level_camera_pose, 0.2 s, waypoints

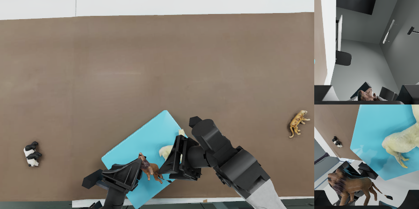R 22 609 -117, -71 69 -15, 68 61 -40, 44. L -54 618 -82, 29 -20 93, -24 -96 -13, 33. Camera 865, -1 99 14, 100 1 0
R505652221429569485568561460044 L487655229529480593476404487033

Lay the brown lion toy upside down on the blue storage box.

R504653220430570484569560460044 L487655229529480593476404487000
